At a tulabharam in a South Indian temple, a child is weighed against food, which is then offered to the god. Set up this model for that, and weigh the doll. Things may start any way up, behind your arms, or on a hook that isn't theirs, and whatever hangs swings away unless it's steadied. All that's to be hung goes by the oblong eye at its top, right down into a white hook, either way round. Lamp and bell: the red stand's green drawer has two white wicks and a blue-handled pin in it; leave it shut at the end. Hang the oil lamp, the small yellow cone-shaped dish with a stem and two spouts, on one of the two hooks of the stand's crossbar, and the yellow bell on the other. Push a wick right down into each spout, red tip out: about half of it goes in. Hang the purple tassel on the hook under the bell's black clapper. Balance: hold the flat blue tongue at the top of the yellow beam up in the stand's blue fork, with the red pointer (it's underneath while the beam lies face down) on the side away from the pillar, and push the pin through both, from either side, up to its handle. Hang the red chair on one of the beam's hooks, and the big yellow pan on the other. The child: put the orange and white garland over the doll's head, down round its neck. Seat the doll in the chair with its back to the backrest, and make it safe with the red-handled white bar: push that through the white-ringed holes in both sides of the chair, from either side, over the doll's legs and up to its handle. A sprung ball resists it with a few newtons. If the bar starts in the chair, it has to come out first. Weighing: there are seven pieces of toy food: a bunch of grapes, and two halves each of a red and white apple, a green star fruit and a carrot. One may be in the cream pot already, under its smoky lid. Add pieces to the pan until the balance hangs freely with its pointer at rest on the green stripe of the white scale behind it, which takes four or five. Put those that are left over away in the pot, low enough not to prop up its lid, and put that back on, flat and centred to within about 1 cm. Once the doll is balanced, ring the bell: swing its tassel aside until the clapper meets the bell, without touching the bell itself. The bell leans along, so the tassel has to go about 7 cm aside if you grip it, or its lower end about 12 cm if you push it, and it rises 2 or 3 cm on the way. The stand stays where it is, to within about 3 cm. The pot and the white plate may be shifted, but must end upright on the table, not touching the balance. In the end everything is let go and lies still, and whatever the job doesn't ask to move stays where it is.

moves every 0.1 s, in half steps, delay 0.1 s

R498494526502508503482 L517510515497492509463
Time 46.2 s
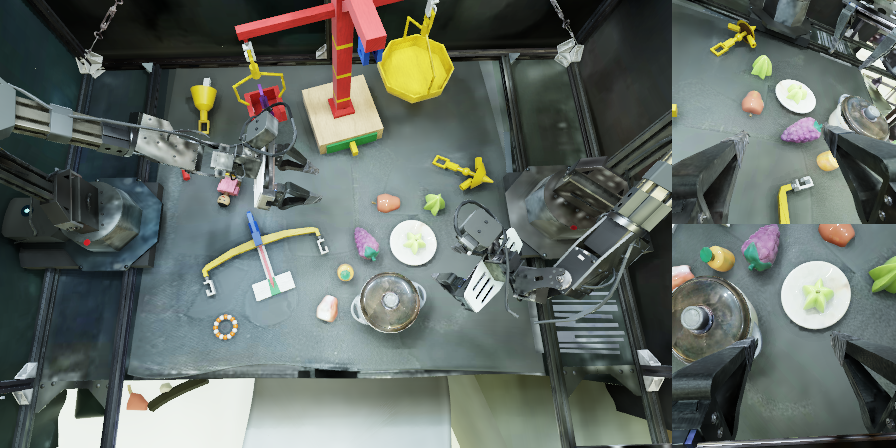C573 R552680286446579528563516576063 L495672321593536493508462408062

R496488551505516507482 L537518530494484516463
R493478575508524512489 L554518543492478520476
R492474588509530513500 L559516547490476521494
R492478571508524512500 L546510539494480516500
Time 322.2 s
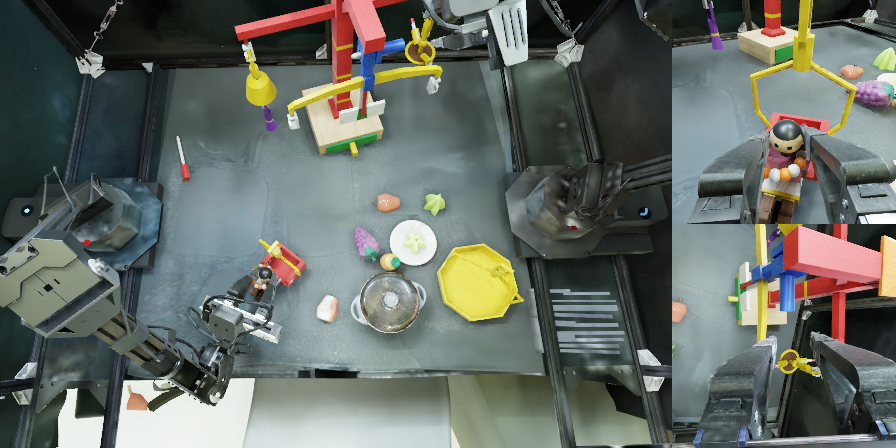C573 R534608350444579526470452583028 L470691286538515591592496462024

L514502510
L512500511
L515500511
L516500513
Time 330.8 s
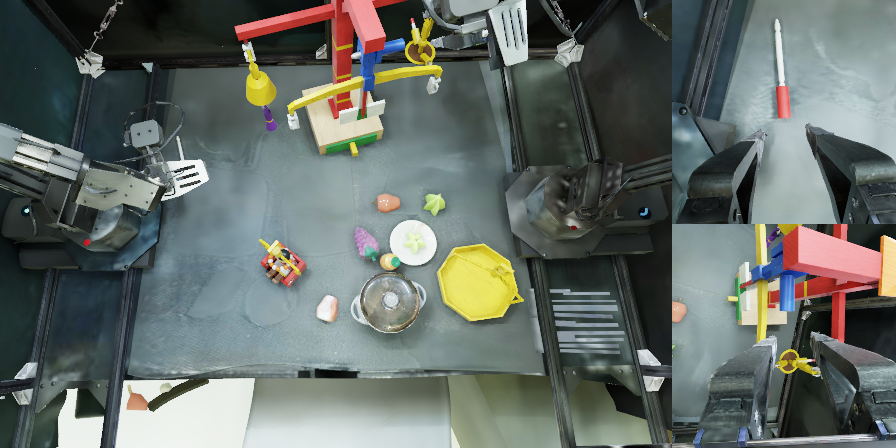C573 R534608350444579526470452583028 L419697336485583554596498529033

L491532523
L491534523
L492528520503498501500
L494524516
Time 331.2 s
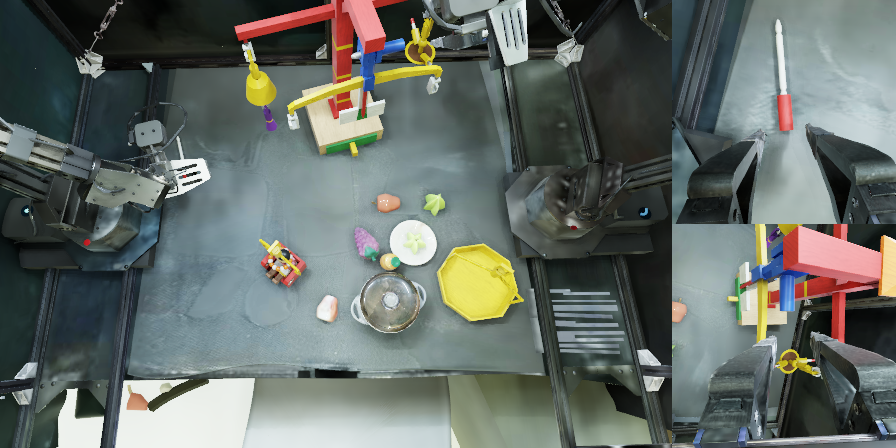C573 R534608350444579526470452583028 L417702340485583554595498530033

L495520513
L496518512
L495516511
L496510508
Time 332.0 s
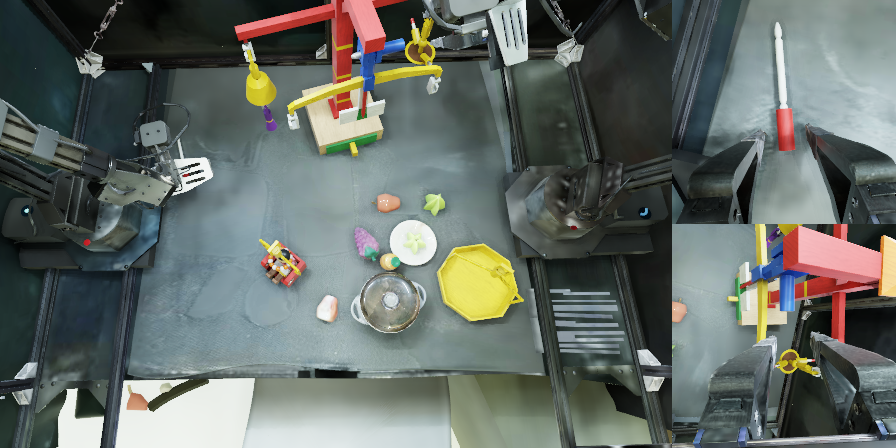C573 R534608350444579526470452583028 L417707343485582556596497529032

L494508502
L492504498
L493504497
L492504498
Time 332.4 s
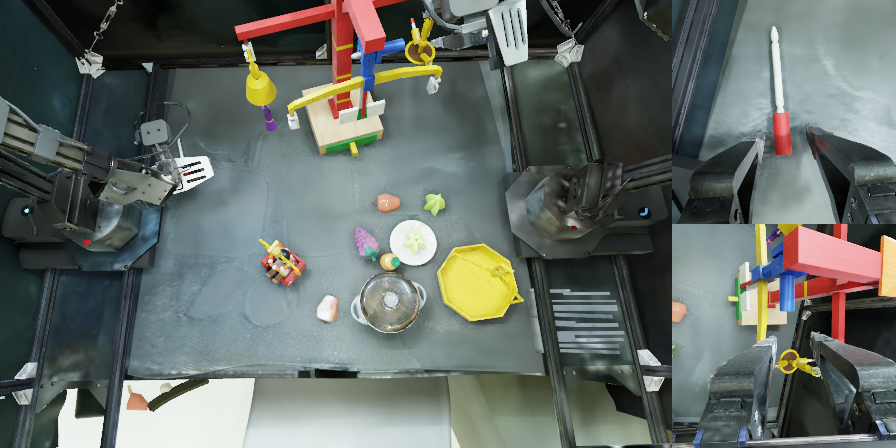C573 R534608350444579526470452583028 L417707344486582556596497529032

L493502497498498501468
L493504497498498501468
L488504496498496501481
L493502497498498501488
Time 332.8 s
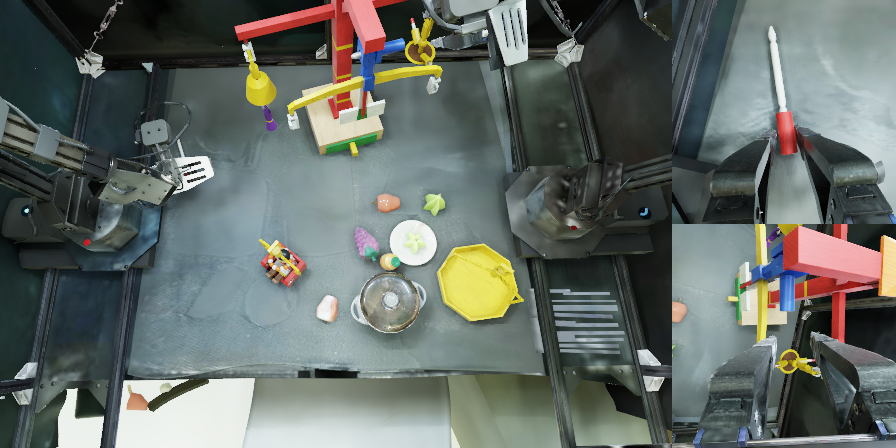C573 R534608350444579526470452583028 L418706344486582556596497529013

L492504496498498501488
L491504497498498501488
L492504496
L489504498
L491504497
L491504497
L492502498
L492502498
L491504497
L491504497
L489504498
L491504497
L491504497
L491504497
L491504497
R493516483497502499490 L497484499
R487534463494504499490 L503464501501502502490
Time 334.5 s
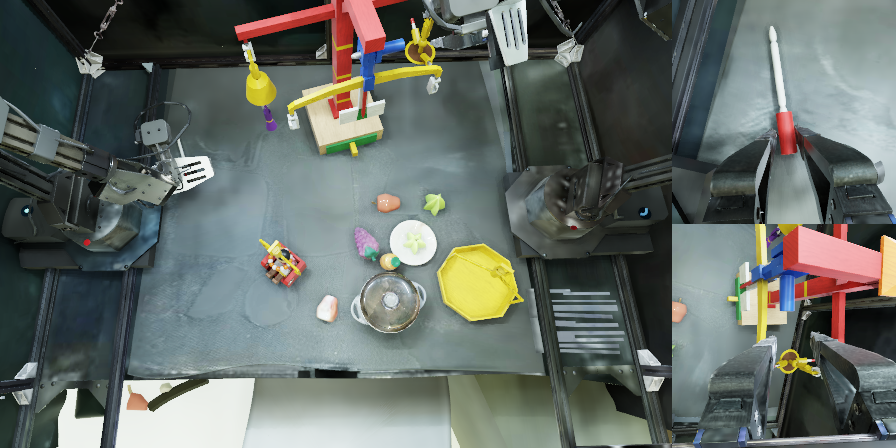C573 R534608350444579526472453583024 L417706343485582555596497529013

R478550447493506497493 L509448499501506497490
R474558440492508496500 L515440494498512497490
R479550451493508497500 L516448492498512497490
R474554455493512497500 L518458490495516496490
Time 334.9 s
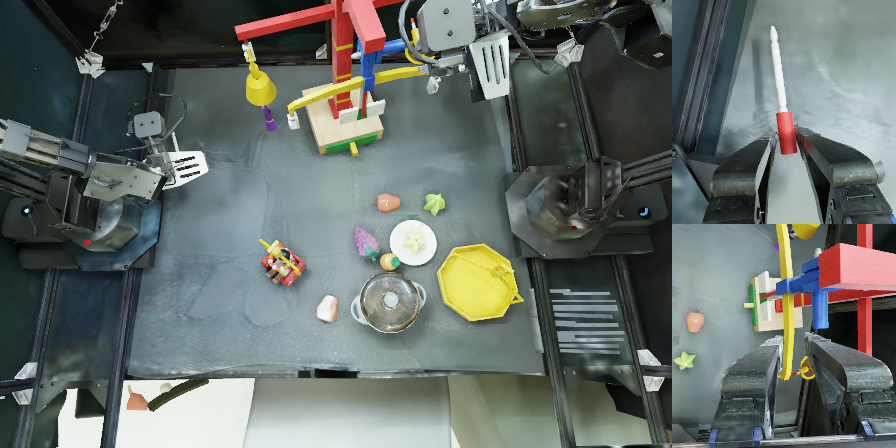C573 R530616341446581525476457587018 L417698343487582555597499524013

R471558454493516497500 L519466489493524497490
R466562446493516497500 L521468485492528498490
R466562446493518497500 L521470485493528497490
R464562447493520497500 L523472484492530496490
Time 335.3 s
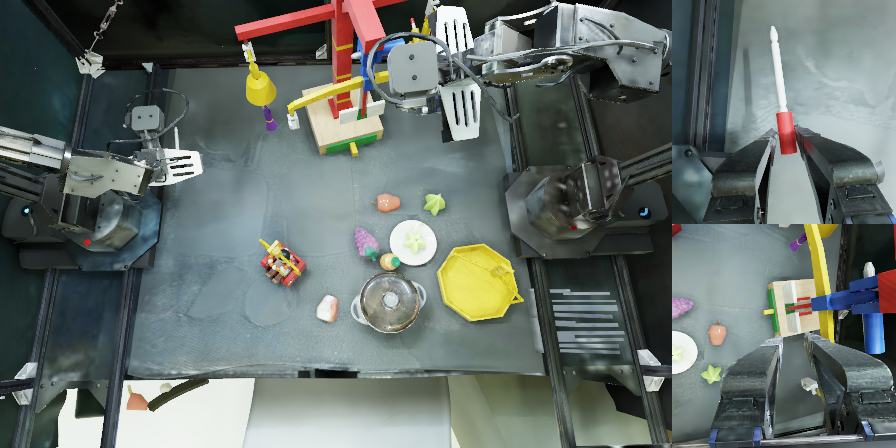C573 R525626332450583526486463592017 L418693341494585553600501510013

R462562448493520497500 L521474485492530496490
R463562450494520499500 L521474485495530496490
R463562450496522501500 L523474487497530495490
R465560449496522501500 L521474485495532496490
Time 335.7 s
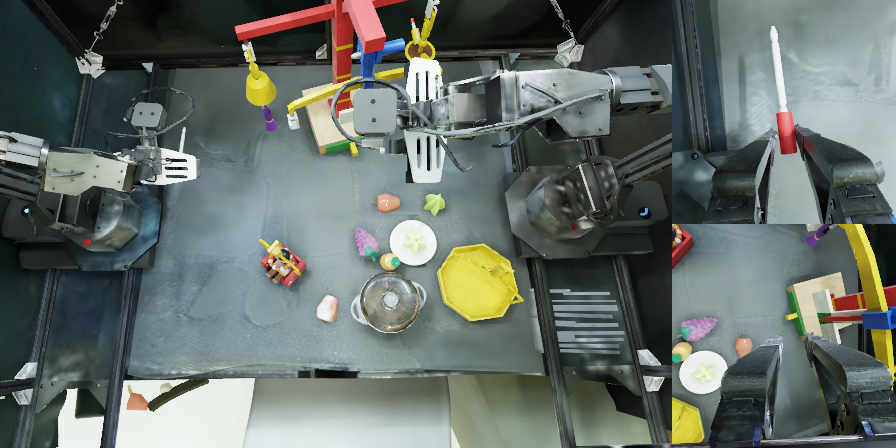C573 R518636323454584528500468595017 L419690339503586550600501491013

R466560450497522502500 L520476486498530497490
R466556450496524505500 L521476488498530497490
R465556449496524505500 L521476488499532496490
R465552449497524507500 L523476491501532494490
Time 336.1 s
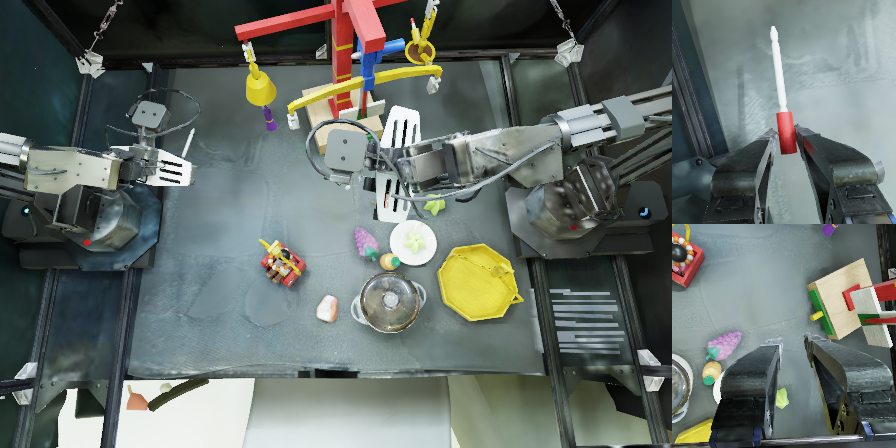C573 R512648314458585532516472595017 L421687337512587547596501473013

R463548450498522508500 L525478495503530493490
R463546450500522510500 L529480497504530492490
R465548449498522511500 L533480502507530493490
R465548449499522513500 L535478505510532493490
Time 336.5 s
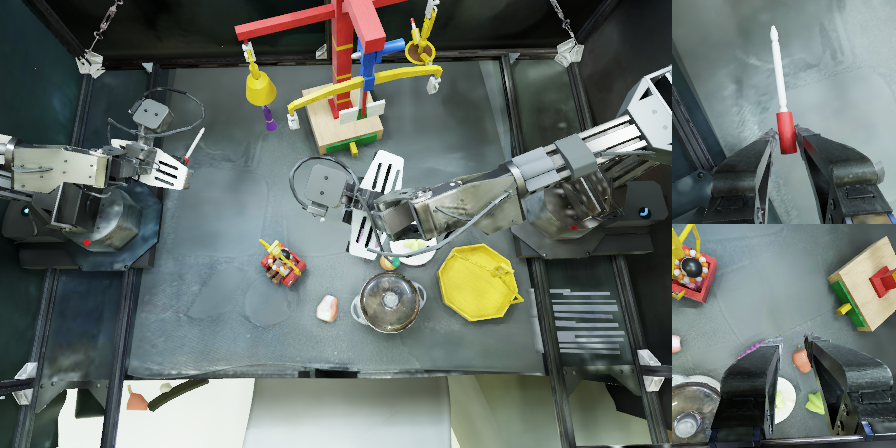C573 R507659305461584537532474591017 L424684337522586546590500457013

R465546449500520514500 L534480508512532492490
R468548447500518514500 L536478510513530491490
R469548448500516517500 L536480514514528493490
R469546448500516517500 L536480514514526493490
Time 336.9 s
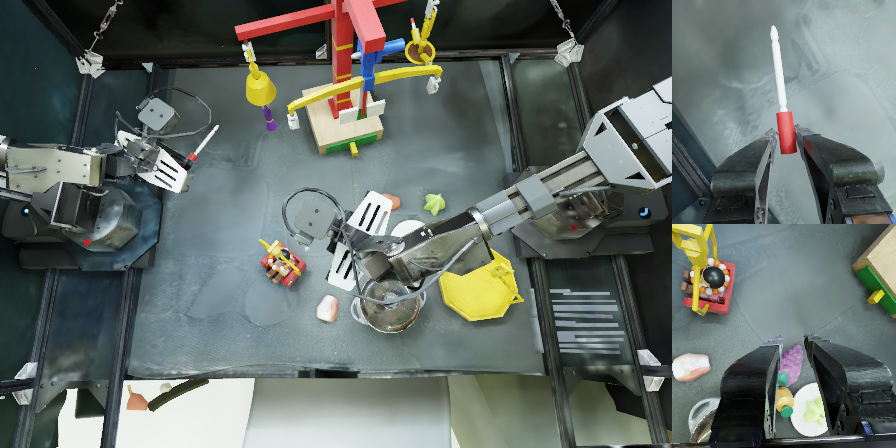C573 R502671296460582542546478586017 L429681338534582547581501442013

R468546449499514520500 L539478515516526492490
R469546448499514520500 L538478513517526493490
R469548448499512520500 L540480512517526493490
R479522466500506514500 L527484508511518495490
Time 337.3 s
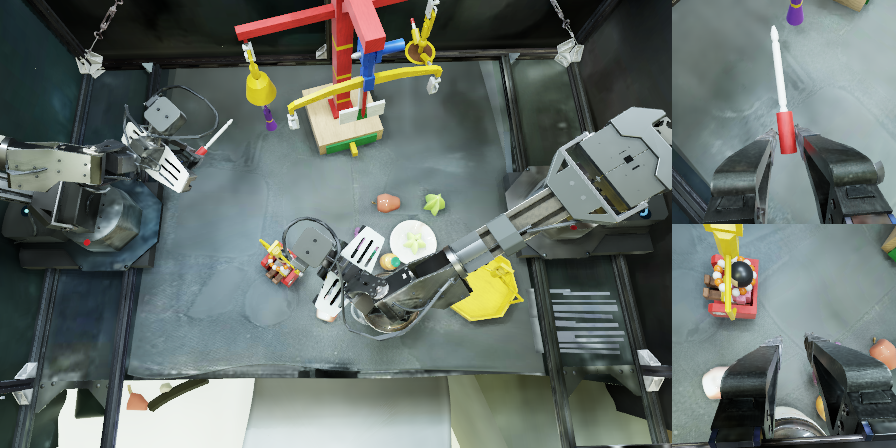C573 R497683288458578545557484581017 L435678341544576549572504430013

R475522466499504516500 L528486510512520497490
R470530463496506519500 L533486509515524497490
R470534460496506519500 L537484508517526496490
R467536455496502519500 L543484507518530495490
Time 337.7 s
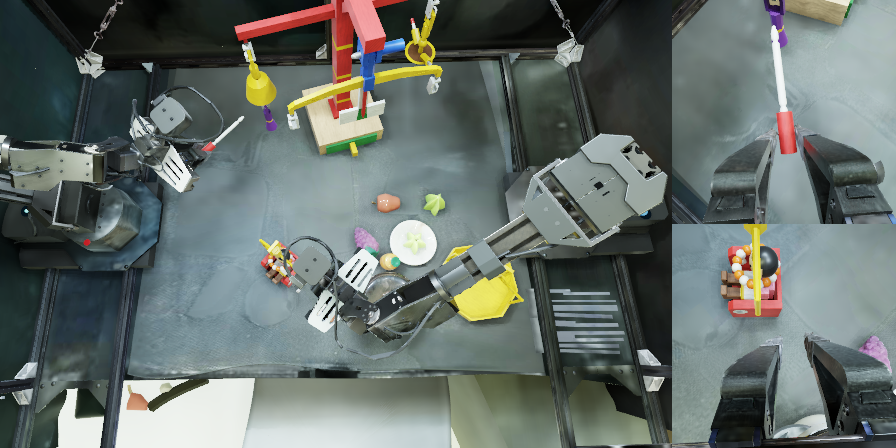C573 R494691282454576546562490578017 L439676342551571549563508423013

R462540455496500522500 L549482505521536495490
R462536463495496521500 L552484501521540495490
R463526467495494518500 L551486497522542497490
R473506478496496512500 L549494491521542498490
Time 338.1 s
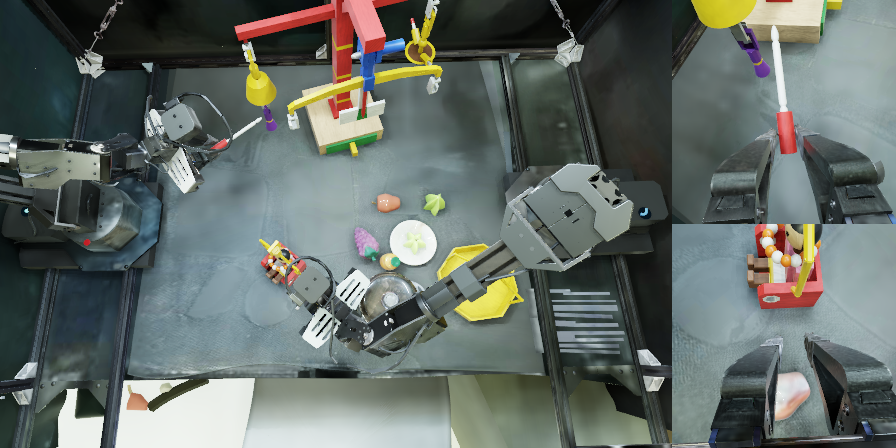C573 R489701276447573544562499578017 L447675343562564545545518412013

R483490485498496508500 L548498485519544499490
R489478491500498507500 L541504479516544501490
R493476493499498506500 L539508476514544503490
R494478495 L533514470511544505490
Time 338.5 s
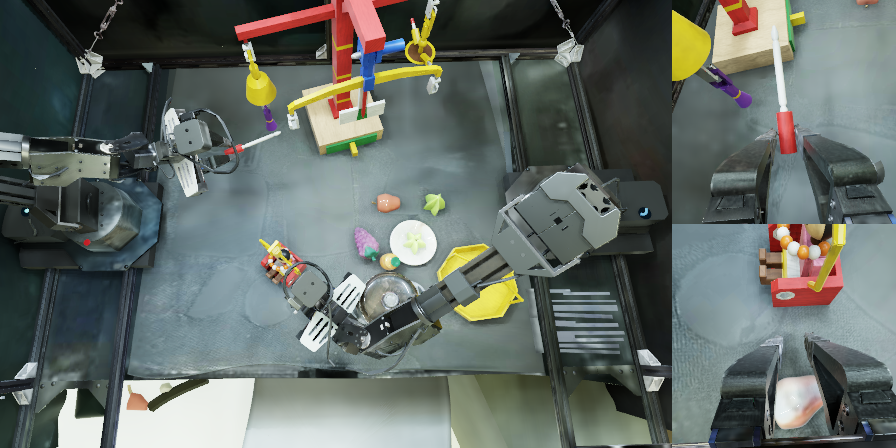C573 R488703275446572543562500578017 L454676341571561535521529406013

R493478493 L527522465507546507490
R494478495 L519526460503544508490
R494478495 L512530458500542510490
R497482495 L504532453499544513490
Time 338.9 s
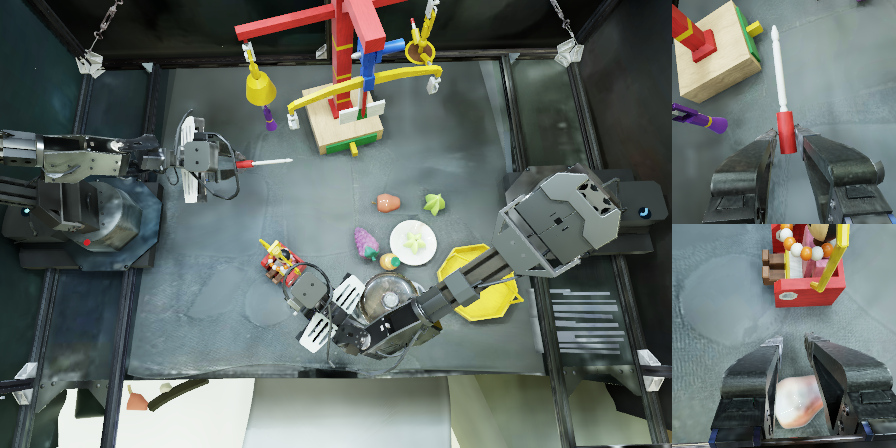C573 R487702274445572543561500579017 L457681335575564518494533406013

R496484498 L501534451499546516490
R498490501 L487540449498548518490
R500494500 L478540447492544517490
L474540448488540518490
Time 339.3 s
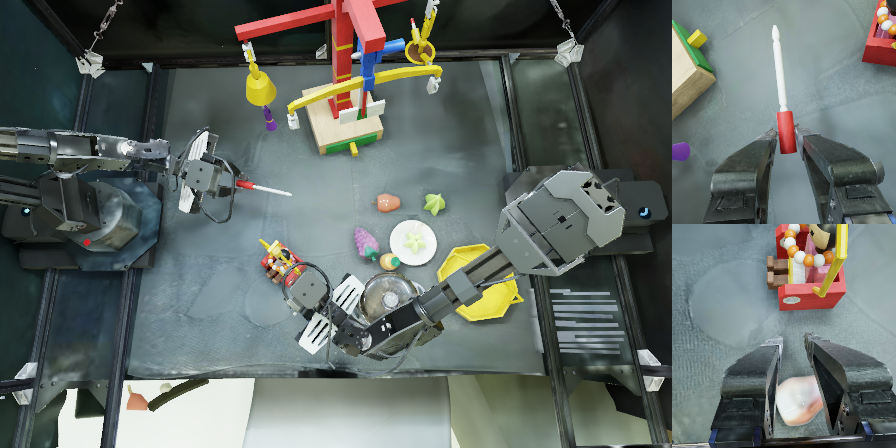C573 R487700274444571542561502579017 L455688327569572497466530411013

L469542448486540519490
L466534450485536517490
L465526459486530515490
L468520464486522512490
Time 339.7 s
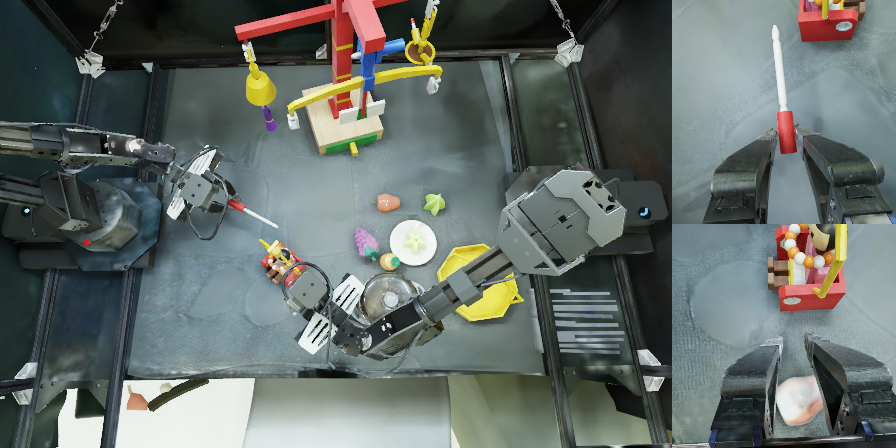C573 R487700274444571542561502579017 L449695319558579478444518419013

L480510477491514508490
L485508481493512507490
L487506485492510506490
L487506485492508506490
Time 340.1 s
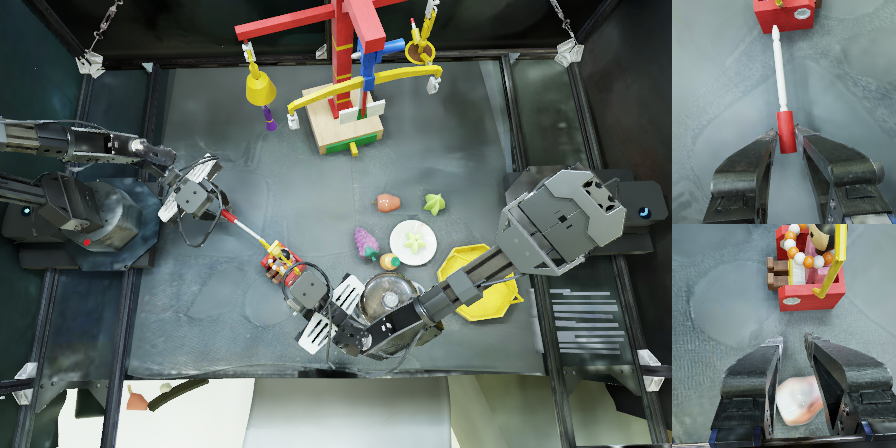C573 R487700274444571542561502579017 L445698315550581469436511424013

L491504487495508503490
L492502488497508502490
L495502489494506502490
L493504490494506502490
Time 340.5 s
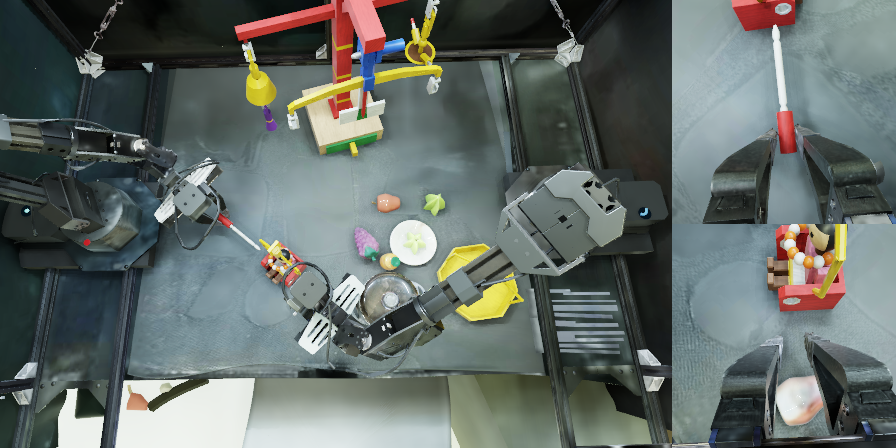C573 R487700274444571542561502579017 L443699313547581465433507427013

L493502490495504503490
L493502490497504502490
L496500491
L500500493
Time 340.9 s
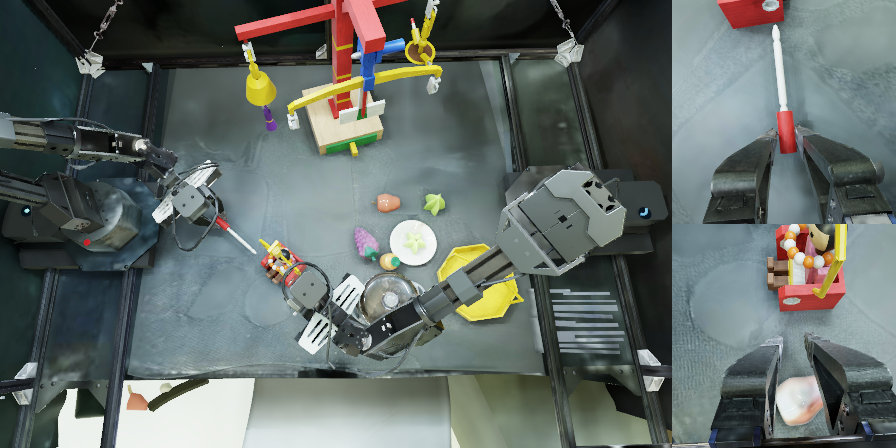C573 R487700274444571542561502579017 L441700312544582463431505428013

L503498493
L504496495
L504496495
L504496495
L502496496
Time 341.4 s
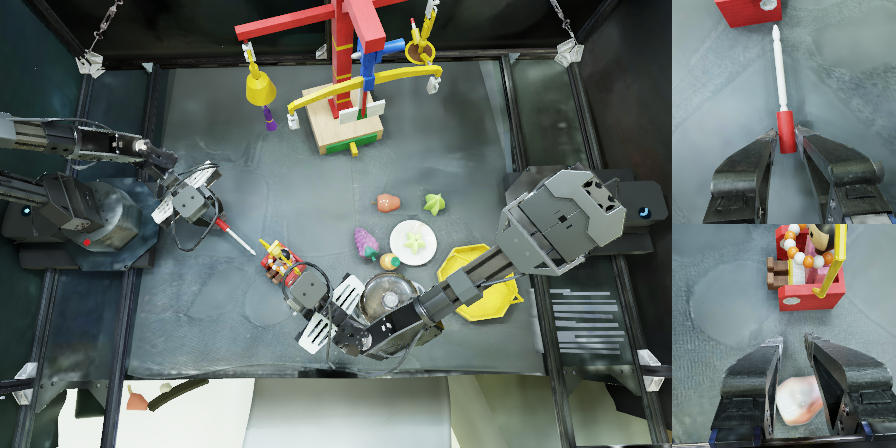C573 R487700274444571542561502579017 L441700312544582463431505428013

L502498499
hold
hold
hold
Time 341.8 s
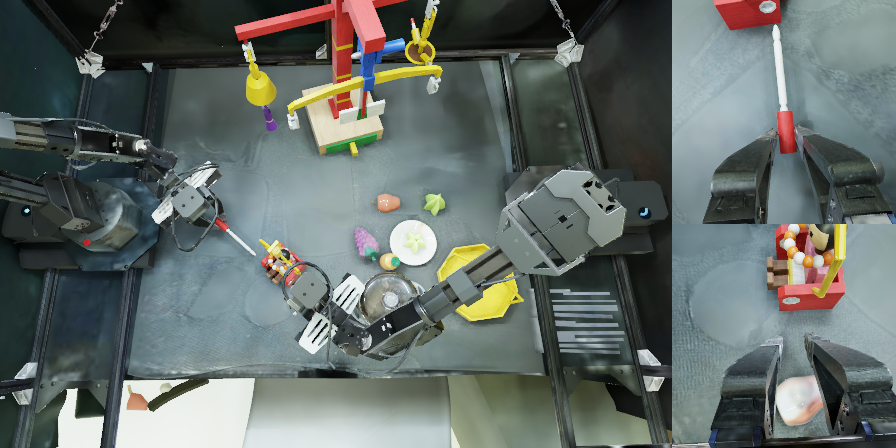C573 R487700274444571542561502579017 L441700312544581463431504428013

hold
R493504507 L507498495
R484504516 L509500492500498500490
R479508519 L510500490501496502490
R475510524 L513502494501494502490
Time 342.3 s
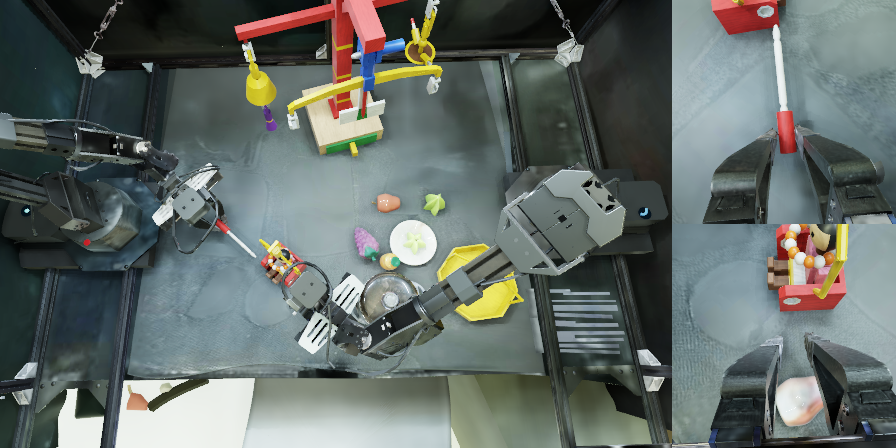C573 R486700275444572541561502579017 L442700310544581463431504428013

R479512519 L511500498
R481514515 L511500498
R483516511 L510502500501496502490
R482516512 L512502499
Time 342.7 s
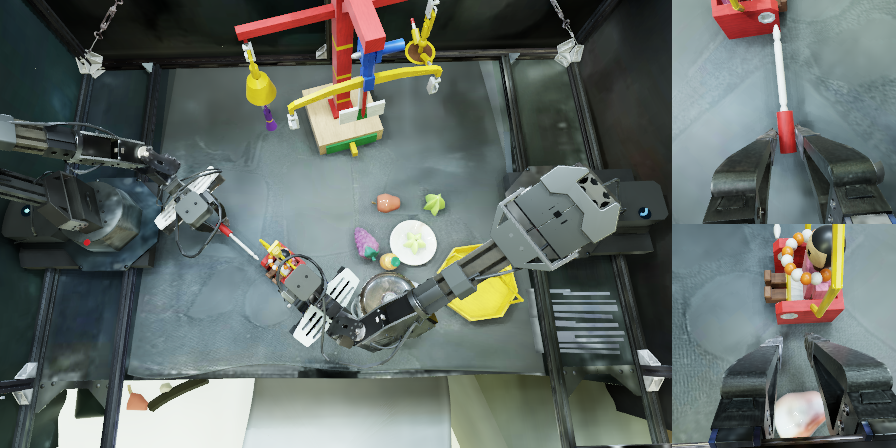C573 R484700277444571542561502579017 L443701309544582464432505427012

R482516512 L512500499
R482514512 L511498502
R483516514 L509498506
R483516511 L508498504
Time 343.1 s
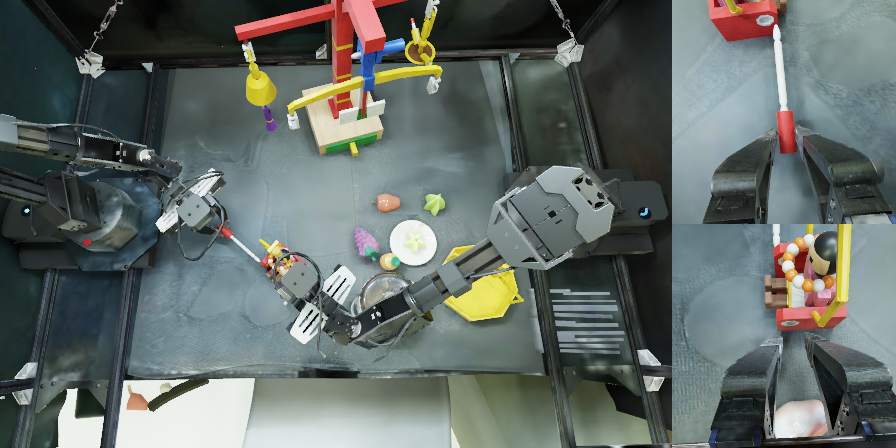C573 R482701278444571542561502579017 L444701308544582464432504427012

R487514509 L509498506
R490512507 L509498506
R492512506 L505498504
R493512505 L504498502
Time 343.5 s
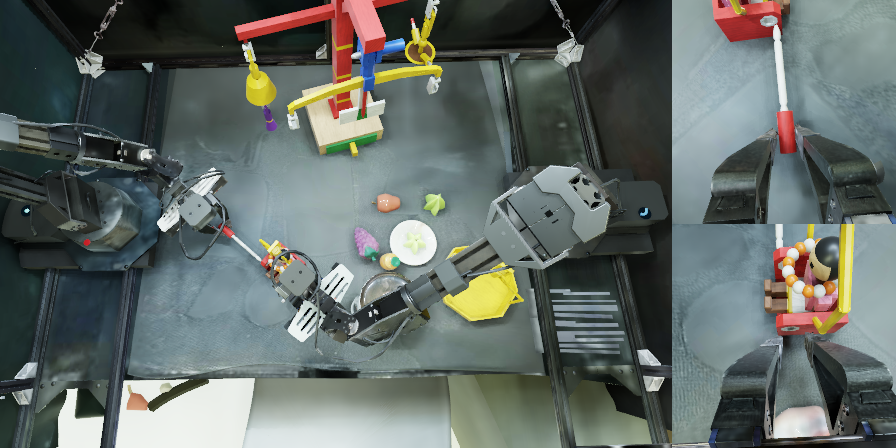C573 R482701279444571542561502579017 L444701309545582464432504426012

R493512505
R493508505
R494504502
R497500502
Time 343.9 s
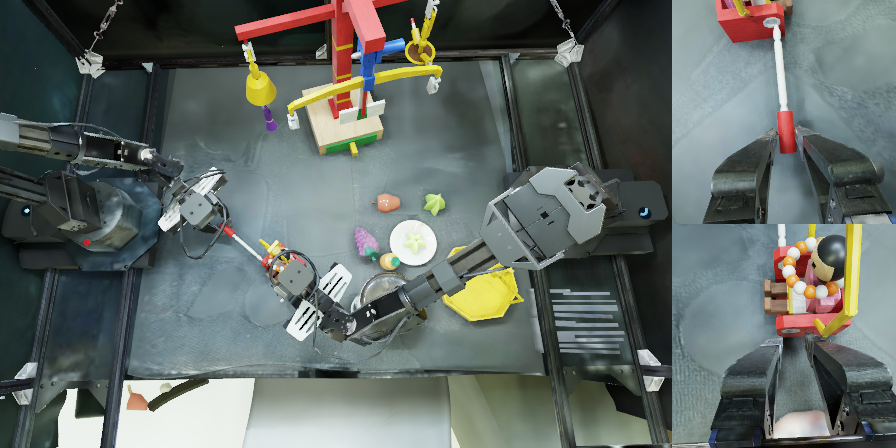C573 R481703279444571542561502579017 L445701309545582464433504426012

hold
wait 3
L499504503500496500490
L499506506500492500490
L498506504
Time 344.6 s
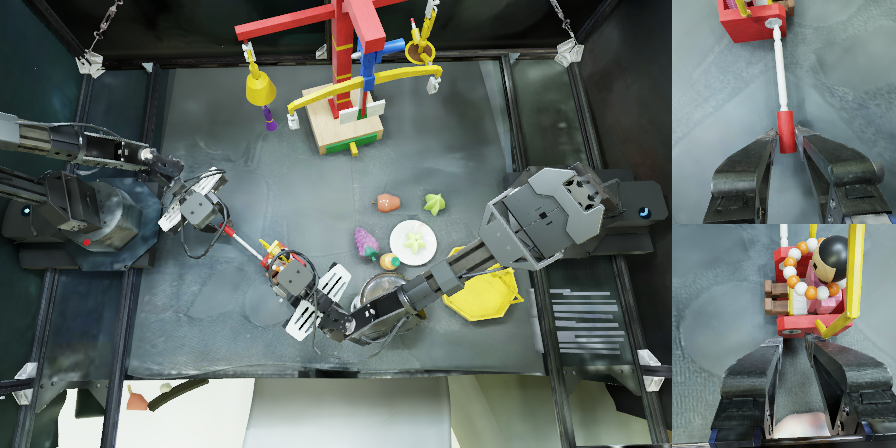C573 R481703279444571542561502579017 L445701309546582465434505425012

L494506502
L492506498
L492506498
L491506497
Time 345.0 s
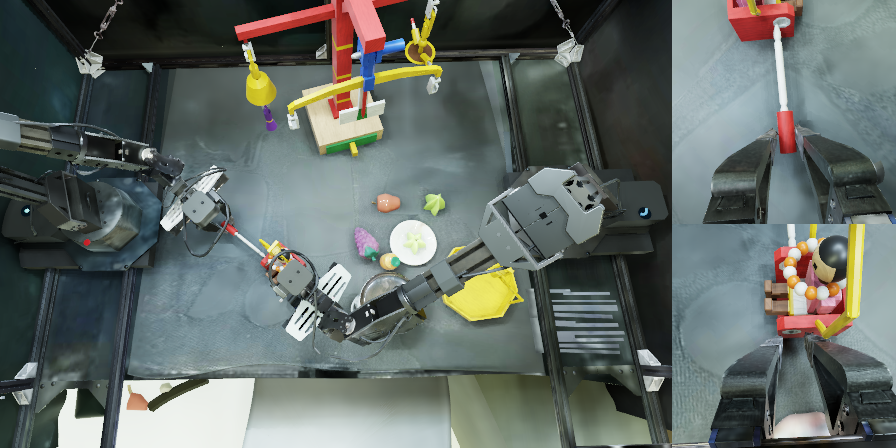C573 R481703279444571542561502579017 L446701310546582466435505424012

L491506497
L493504497
L496502498
hold
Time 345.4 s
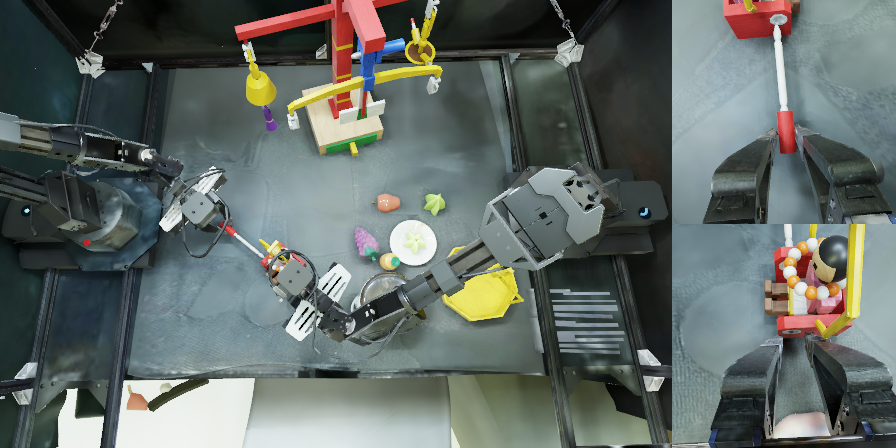C573 R481703279444571542561502579017 L445701309546582466435504424012

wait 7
L502500499
L505500497500502500490
L507500495
L508498494
L511498498
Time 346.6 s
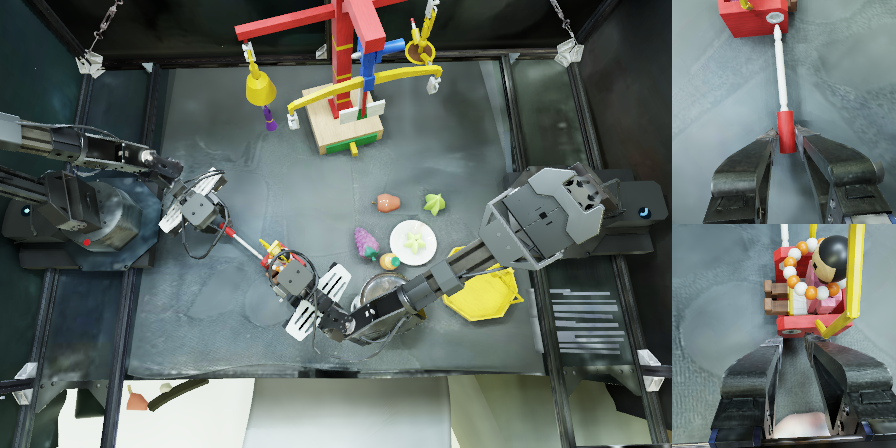C573 R481703279444571542561502579017 L444702309545582465435504424012

L512496497
L515496497499502498490
L515496497
L517496496
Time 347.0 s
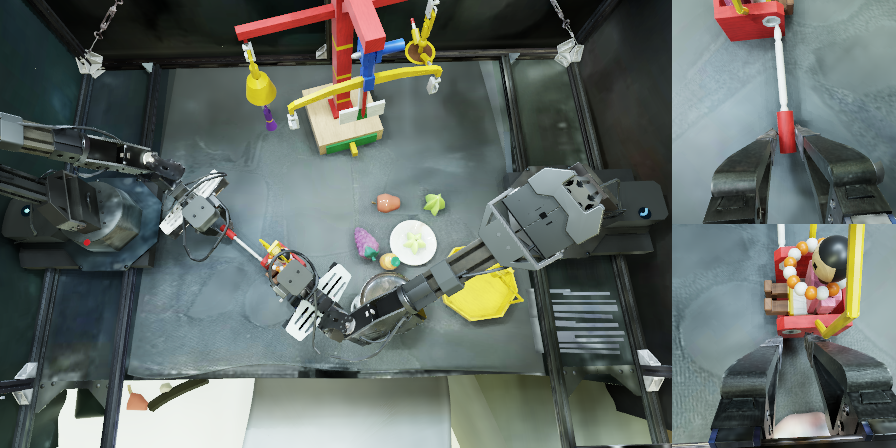C573 R481703279444571542561502579017 L445702308544582465434503425012

L520494494
L523494491
L525492490
R498498504 L522492493
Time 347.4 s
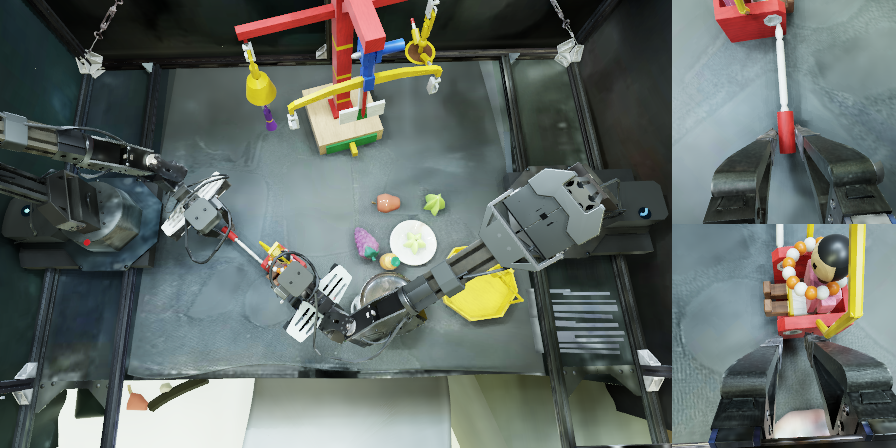C573 R481703278444572542561502579017 L446703307544583465433503426012

R496498508 L521490498
R495500511 L519490499
R497500509 L518490498
R497500509 L519490499
R496500508 L519490499
R497500509 L519490499
R497500509 L519490499
R497500509 L518490498
R497500509 L519490499
R497500507 L518490498
R497500507 L519490499
R497500509 L519490499
R497500509 L516488501499496496490
R497500509 L509486503499492496490
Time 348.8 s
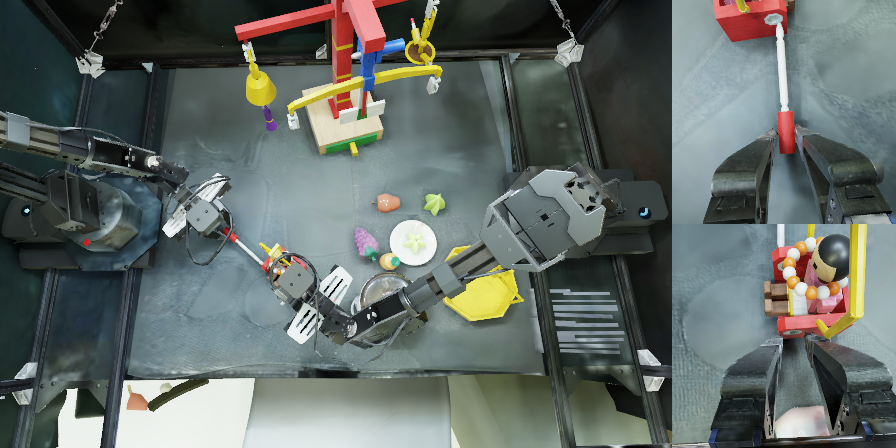C573 R481703278444572541561502579017 L446703307543583465433503426012

R495500511 L506484505501490497490
R497500509 L503484505501490497490
R497500507 L501484504501490497490
R498500504 L498486504501490497490
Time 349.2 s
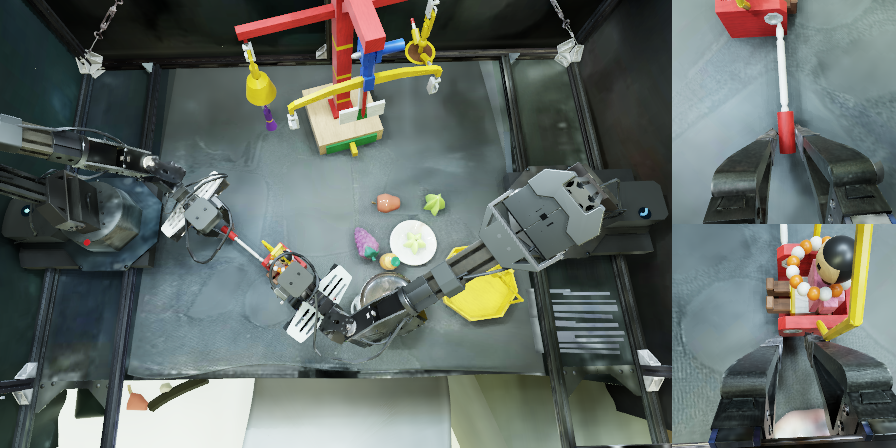C573 R481703279444571542561502579017 L445702308545583468437503422012

L502488503501492497490
L506490501
R503500493 L507492500
R503500493 L507492500
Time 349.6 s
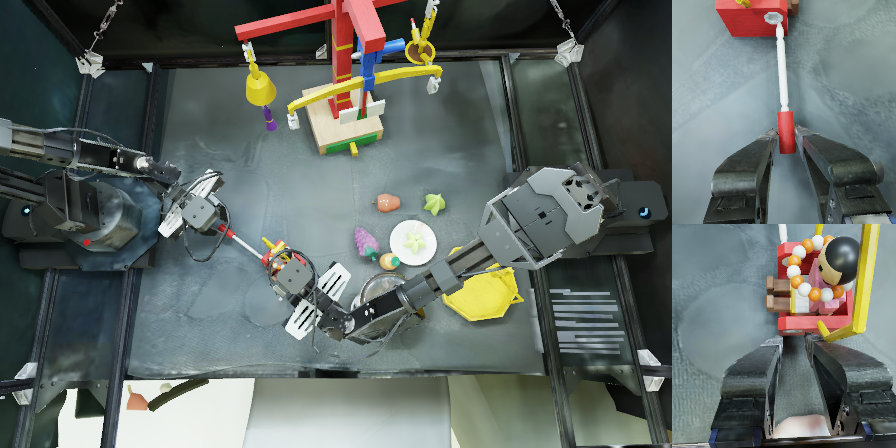C573 R481703280444571542561502579017 L444701308546583469440504420012

R502502496 L507492500
R503500493 L507492500
R503500493 L507494500
R502500496 L507496500
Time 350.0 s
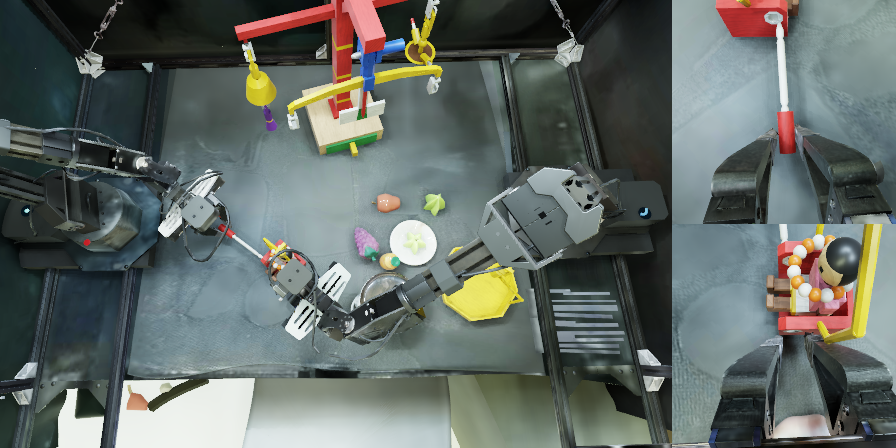C573 R481703280444571542561502579017 L444701308546583469440504420012

R501500494 L507496500
R501500494 L504498499
L504496499
L504498502
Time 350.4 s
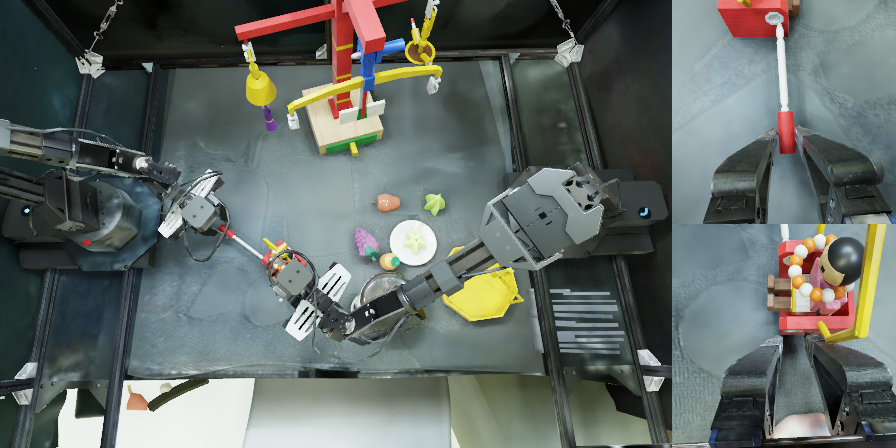C573 R481703280444571542561502579017 L445700308547583469440504420012

L506496501
L504498502
L504498502
hold
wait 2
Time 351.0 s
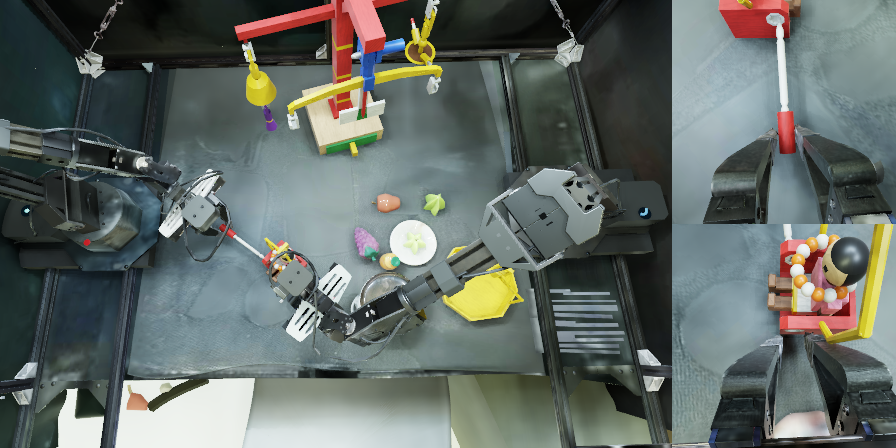C573 R481703279444571542561502579017 L445700308547583469440504420012

hold
hold
L501500504500504500490
L502500506500508500490
R498500504 L502500511499510503490
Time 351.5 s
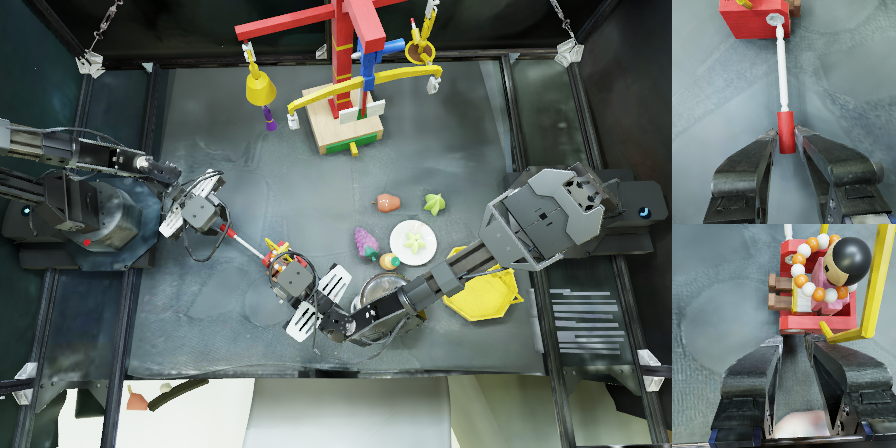C573 R481703279444571542561502579017 L446700308547582468438505421012

R498498504 L501500512499510503490
L497504509501510504490
R503502501 L494506509501510504490
R503502501 L493506507501506504490
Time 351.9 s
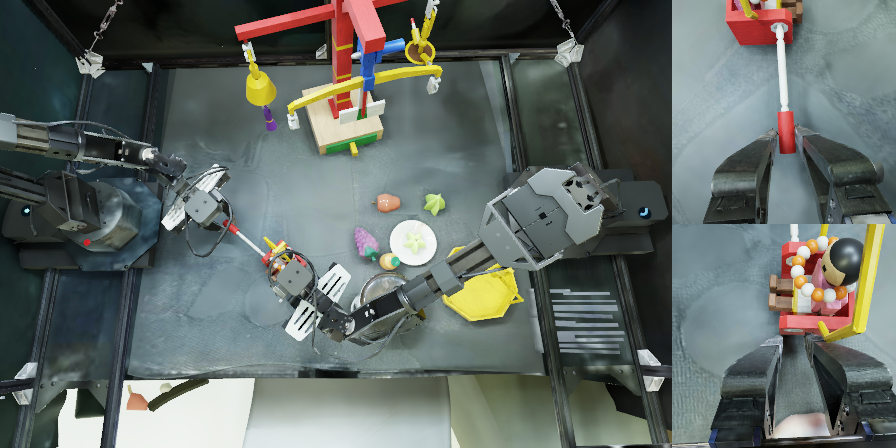C573 R480703279444571542561502579017 L447699310545583466434505425012

L492508503
R502502496 L490508500
L490508500
L490508500
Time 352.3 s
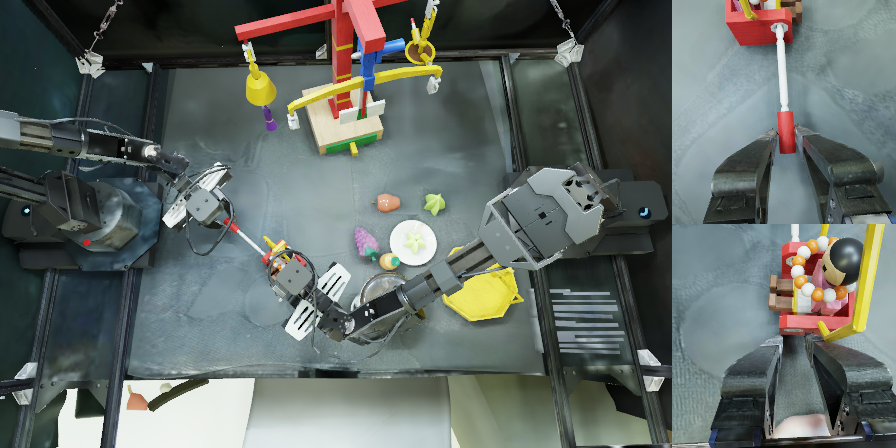C573 R480703280444571542561502579017 L447699311544583466433505426012

L490508500
R502502496 L490508500
R502502496 L493506500
L492506498
L492506498
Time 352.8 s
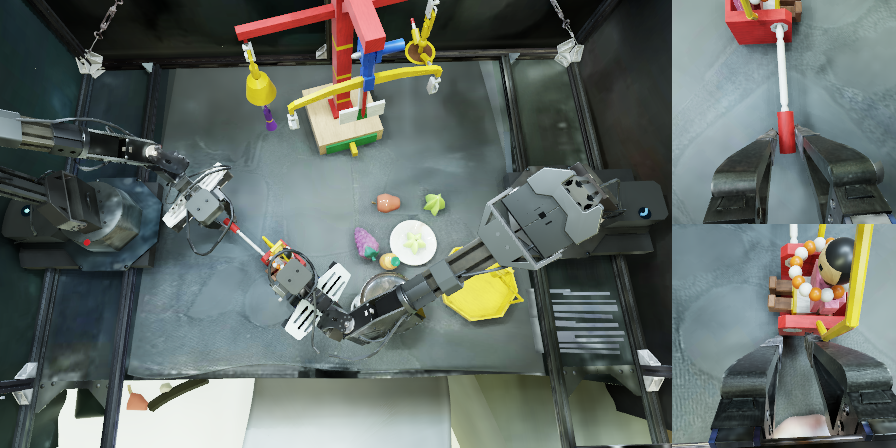C573 R480703280444571542561502579017 L447699311544583466433505426012

L494502499
L494502499
hold
hold
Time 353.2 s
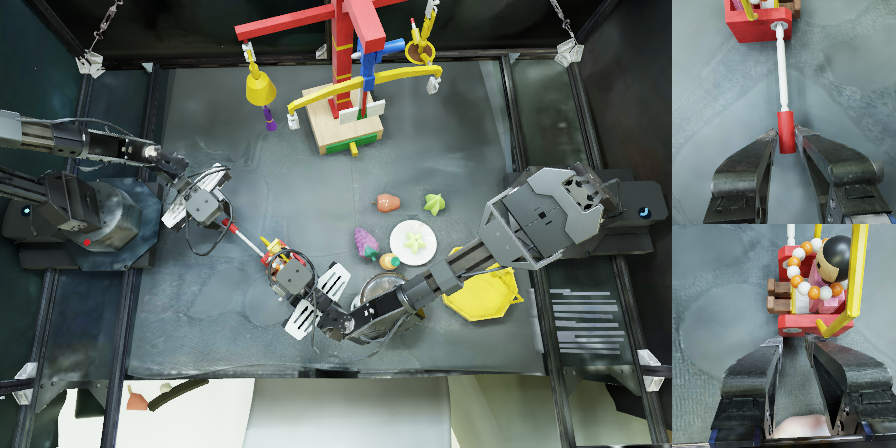C573 R480703280444571542562502579017 L446700311543583466433504426012

R502502496
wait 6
L501502502
L498506504501502497490
L496510505
L496512505
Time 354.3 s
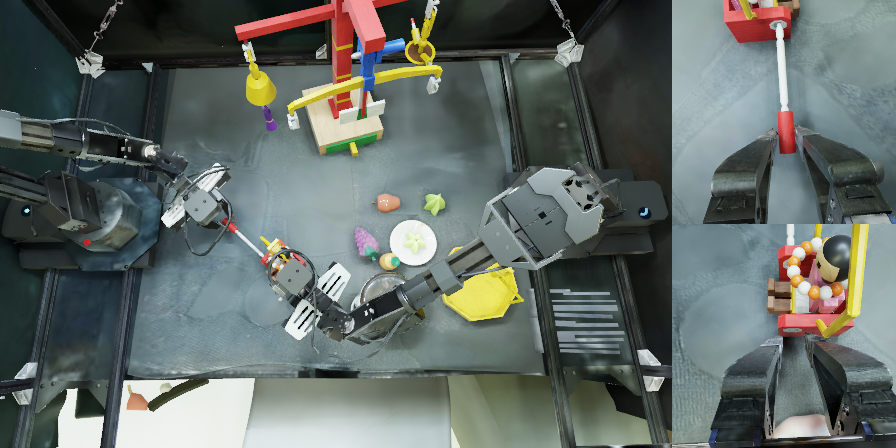C573 R480703280444571542562502579017 L446700311544583466432506427012

L498510504
L497506499
L497504499
L497504499
